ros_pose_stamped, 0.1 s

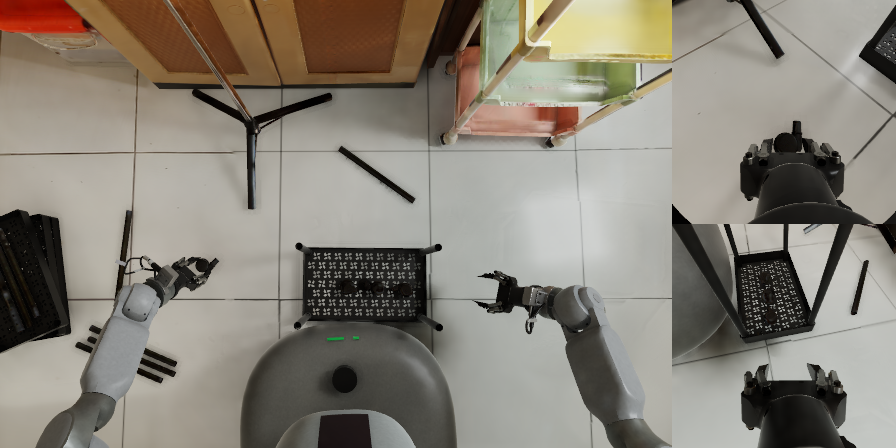R 314 -354 139, 11 52 -85, 98 -21 0, 65. L 382 421 44, 34 -28 -90, -64 -76 -1, 49. Camera 350 -3 1492, 10 2 -99, 0 -100 -2
right_pose: {position: {x: 0.3139, y: -0.3544, z: 0.1392}, orientation: {x: -0.746, y: -0.606, z: -0.215, w: 0.173}}
right_gripper: {position: 0.0648}
left_pose: {position: {x: 0.3816, y: 0.4211, z: 0.0444}, orientation: {x: 0.915, y: -0.335, z: 0.213, w: 0.074}}
left_gripper: {position: 0.0490}

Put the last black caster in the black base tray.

right_pose: {position: {x: 0.3137, y: -0.3543, z: 0.1392}, orientation: {x: -0.746, y: -0.606, z: -0.215, w: 0.173}}
right_gripper: {position: 0.0658}
left_pose: {position: {x: 0.3753, y: 0.3640, z: 0.0830}, orientation: {x: 0.883, y: -0.404, z: 0.218, w: 0.102}}
left_gripper: {position: 0.0056}
